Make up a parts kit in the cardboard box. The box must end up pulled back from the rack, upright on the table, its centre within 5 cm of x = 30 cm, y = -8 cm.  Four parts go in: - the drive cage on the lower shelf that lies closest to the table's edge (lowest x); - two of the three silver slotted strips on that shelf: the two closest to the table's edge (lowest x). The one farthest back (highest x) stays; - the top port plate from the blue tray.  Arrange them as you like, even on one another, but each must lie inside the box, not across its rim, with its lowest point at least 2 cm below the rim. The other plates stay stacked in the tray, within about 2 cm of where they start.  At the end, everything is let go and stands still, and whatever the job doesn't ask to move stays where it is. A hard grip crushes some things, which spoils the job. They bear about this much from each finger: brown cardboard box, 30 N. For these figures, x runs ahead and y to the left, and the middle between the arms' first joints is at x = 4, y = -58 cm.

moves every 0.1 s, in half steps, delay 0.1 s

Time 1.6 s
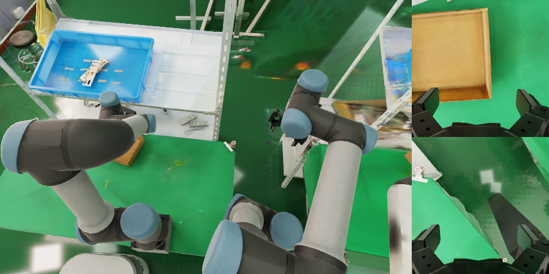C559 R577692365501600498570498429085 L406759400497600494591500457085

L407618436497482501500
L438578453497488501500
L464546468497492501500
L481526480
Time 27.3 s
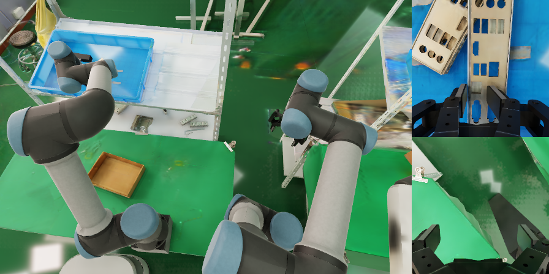C559 R577692365501600498570498429085 L361729461499596527599505486026

L503498499500502500474
L504486497500500500487
L502474496500500500495
L503470495500500500495
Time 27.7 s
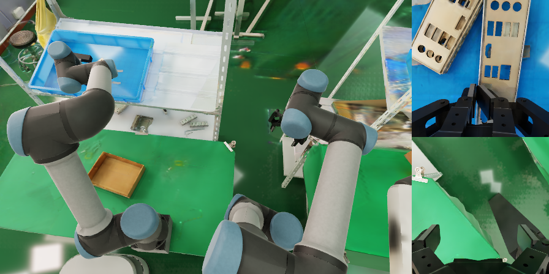C559 R577692365501600498570498429085 L361729461499596527599505486005

L502460496500500500495
L501454498
L500450500
L500446500
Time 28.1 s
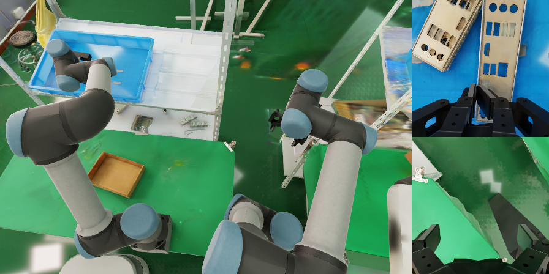C559 R577692365501600498570498429085 L362726460499597526599505486005

L500444500
L500444500
L500454500
L500466500
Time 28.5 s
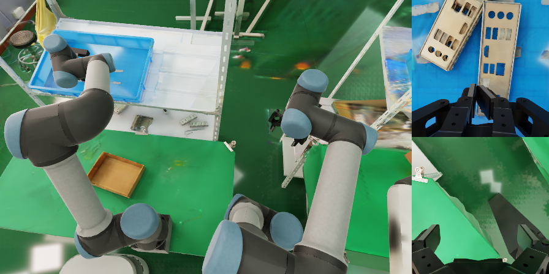C559 R577692365501600498570498429085 L362721460499597526599504486005

L499476502
L499482502
L499486502
L499488502
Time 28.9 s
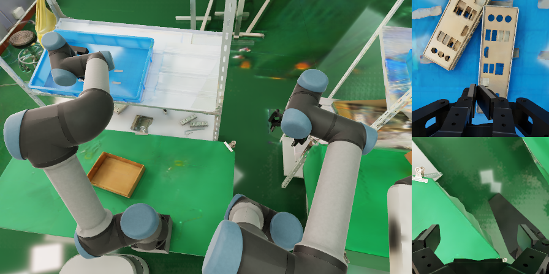C559 R577692365501600498570498429085 L362718460499597526599504486005

L499490502
L500492500
L500496500
hold
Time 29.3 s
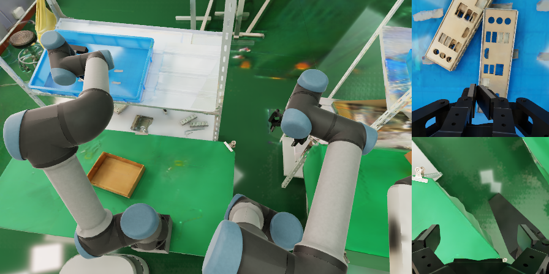C559 R577692365501600498570498429085 L362717460499596526599505486005

hold
hold
hold
L506508501499502497540
L514514504500506496540
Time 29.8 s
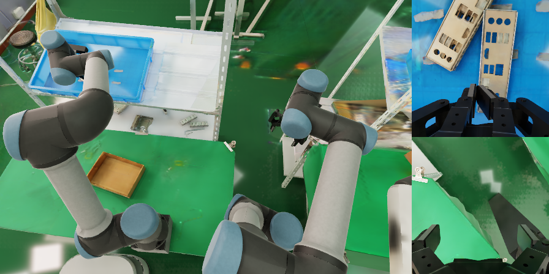C559 R577692365501600498570498429085 L362717460499596526599505486005

L514516504500506496540
L518520504501506494540
L518524504501506494540
L520526505499506493540
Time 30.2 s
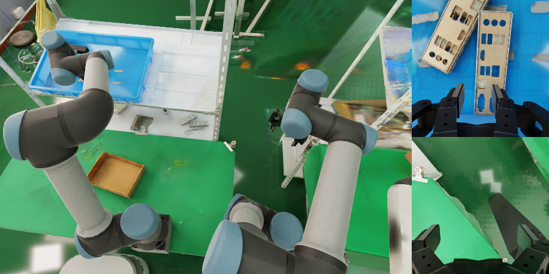C559 R577692365501600498570498429085 L363717461501596527599503484038

L516524503498506495540
L514524502498504495540
L514526504500504496529
L514526504500504496515
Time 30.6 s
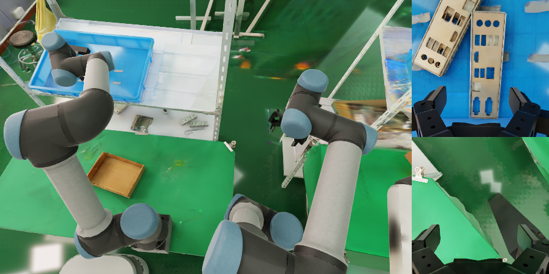C559 R577692365501600498570498429085 L365719461504596527598501482076

L514526504
L510524502
L510522502
L508522502
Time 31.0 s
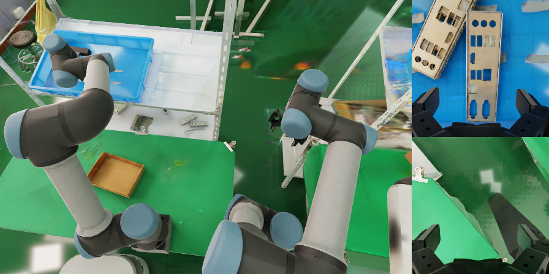C559 R577692365501600498570498429085 L366720461506596528598500481084

L507522503498502499500
L507522503
L507522503
L507522503
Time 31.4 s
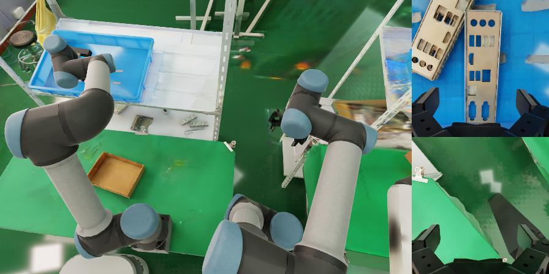C559 R577692365501600498570498429085 L366722462506596528598500480084

L507520503498502499500
L507520503
L507520503
L507520503
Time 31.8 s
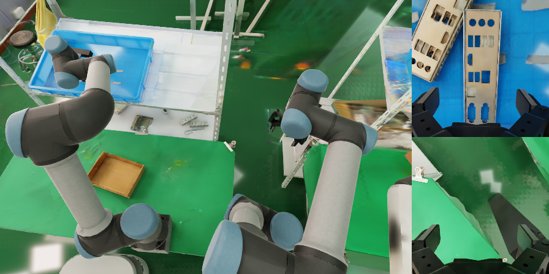C559 R577692365501600498570498429085 L367723462506596528598500480084

L505520503
L505520503
L505520503
L505520503
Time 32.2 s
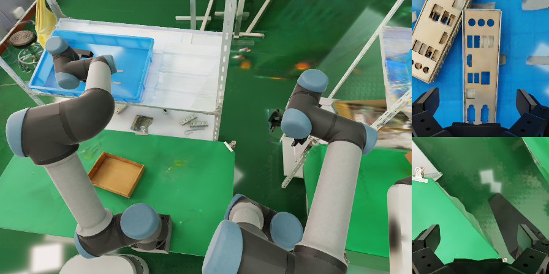C559 R577692365501600498570498429085 L367724462506596528598500480084

L505520503
L505518503
L506516501
L506514501
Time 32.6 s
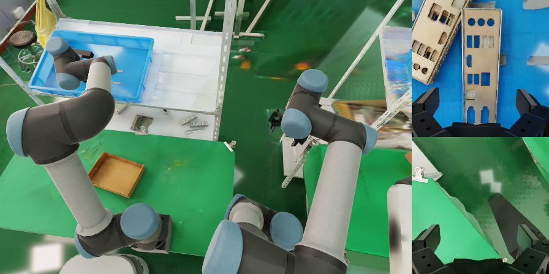C559 R577692365501600498570498429085 L367725463506596528598500480084

L504512500
L504512500
L502508501
L502506501
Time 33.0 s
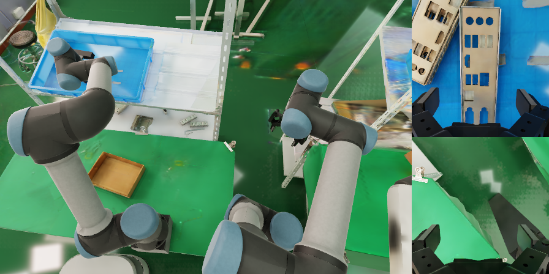C559 R577692365501600498570498429085 L367726463506596527598499479084

hold
hold
hold
hold
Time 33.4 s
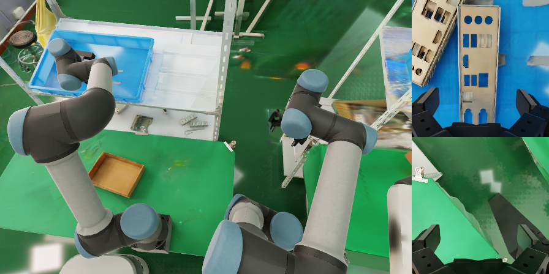C559 R577692365501600498570498429085 L368727463507596527598499479084

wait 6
L499502502
L501508503
L500514504
L501520507
L502518505500500500460
L501514503500500500460
L502510501500500500460
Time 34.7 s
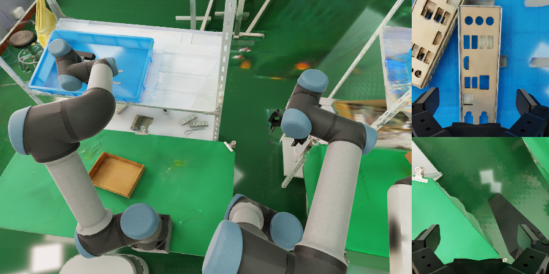C559 R577692365501600498570498429085 L367728463506596527598499479084

L502508501
L503506499498500499460
L503506499498500499460
L503506499498500499460
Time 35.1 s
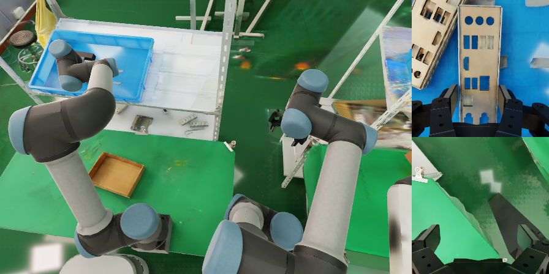C559 R577692365501600498570498429085 L367728463506596527598499479044

L502504501500500500460
L501492498500500500466
L495478491498500499470
L494472488498500499475
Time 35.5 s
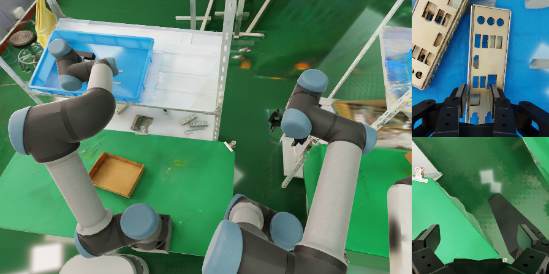C559 R577692365501600498570498429085 L367727464506596528598500479023

L496464489498500499478
L496458489498500499482
L497456492498500499486
L496452494500500500490
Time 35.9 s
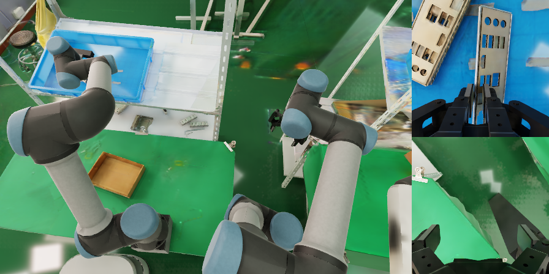C559 R577692365501600498570498429085 L367724463507596527598499479009

L495448496500500500491
L495448496502500501493
L495456497502500501494
L495466497502500501495
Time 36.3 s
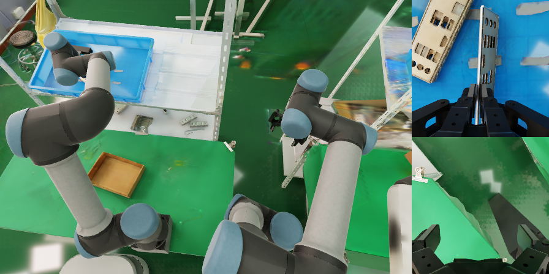C559 R577692365501600498570498429085 L367720462507596526598499479005

L495476497
L495482497
L494484499
L494488499
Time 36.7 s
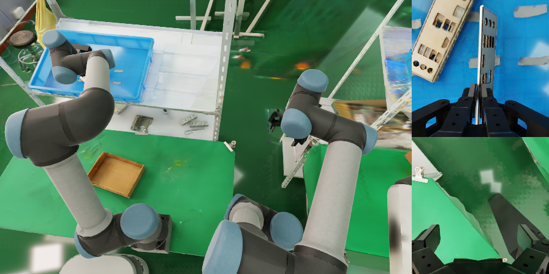C559 R577692365501600498570498429085 L367717462507596526598499479004

L496490500
L496494498
L498498499
hold
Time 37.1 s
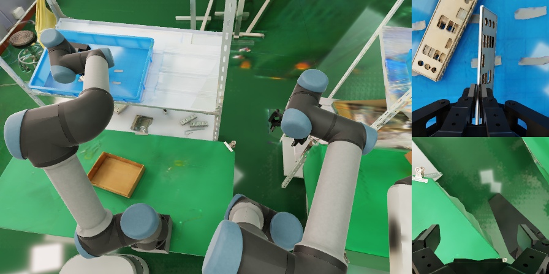C559 R577692365501600498570498429085 L367716462507596527598499479004

hold
L502504501
L502504501
L502504501
L502504501
L502504501
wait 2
L502492501
L502480501
L501472503
L501460503
